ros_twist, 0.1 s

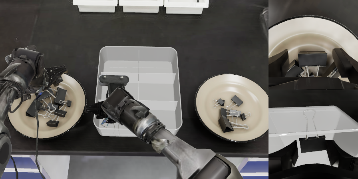R 441 75 32, 42 9 -90, -2 100 10, 50. L 500 296 59, 28 11 -95, 52 -85 6, 69. Camera 3 18 853, 53 1 -84, 2 -100 1

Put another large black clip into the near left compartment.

right_twist: {linear: {x: 0.002, y: 0.001, z: 0.006}, angular: {x: 0.00, y: 0.00, z: 0.00}}
right_gripper: {position: 0.037}
left_twist: {linear: {x: 0.000, y: 0.000, z: 0.000}, angular: {x: 0.00, y: 0.00, z: 0.00}}
left_gripper: {position: 0.069}
